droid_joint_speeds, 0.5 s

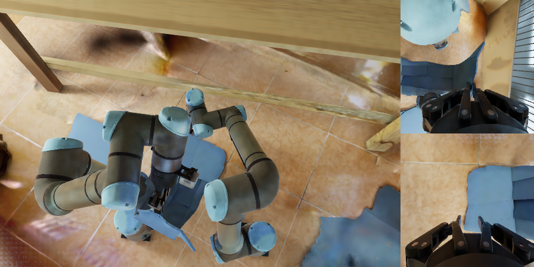R joints 111 -73 101 -119 -90 -47, 480 55 124, -1 0 -100, -93 36 1, 49. L joints 5 -111 67 -33 -123 -157, 5 99 603, -56 13 -82, -79 19 58, 8. Camera -116 -36 1471, 39 5 -92, 12 -99 0

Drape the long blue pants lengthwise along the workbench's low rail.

[-0.02, 0.19, 0.20, -0.40, 0.00, 0.03, 0.45, 0.00, 0.00, 0.00, 0.00, 0.00, 0.00, 1.00]
